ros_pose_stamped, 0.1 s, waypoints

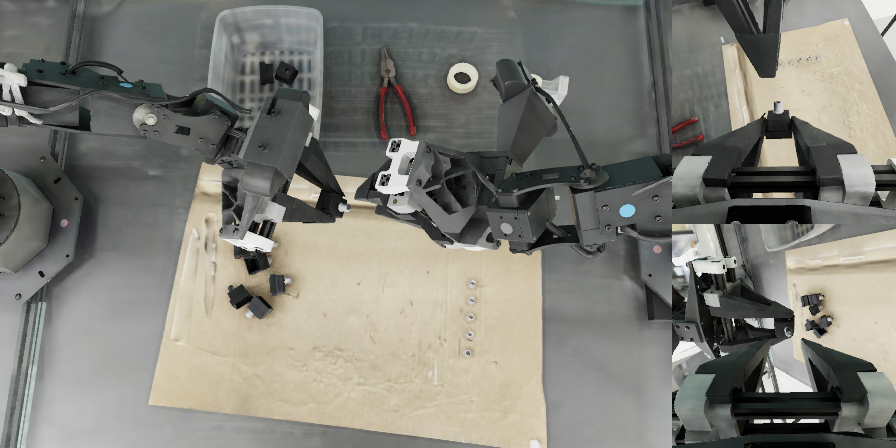R -5 -30 232, 20 75 -63, -17 -61 -77, 27. L -2 21 190, -20 -73 -66, -96 26 1, 23. Camera -168 -18 788, 24 5 -97, 4 -100 -4
right_pose: {position: {x: -0.0052, y: -0.0302, z: 0.2318}, orientation: {x: -0.896, y: 0.120, z: -0.056, w: 0.425}}
right_gripper: {position: 0.0270}
left_pose: {position: {x: -0.0017, y: 0.0214, z: 0.1904}, orientation: {x: 0.553, y: -0.723, z: 0.249, w: 0.331}}
left_gripper: {position: 0.0232}

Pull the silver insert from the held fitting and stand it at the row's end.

right_pose: {position: {x: -0.0077, y: -0.0261, z: 0.2255}, orientation: {x: -0.897, y: 0.115, z: -0.054, w: 0.424}}
right_gripper: {position: 0.0279}
left_pose: {position: {x: 0.0048, y: 0.0143, z: 0.1973}, orientation: {x: 0.552, y: -0.718, z: 0.262, w: 0.334}}
left_gripper: {position: 0.0000}
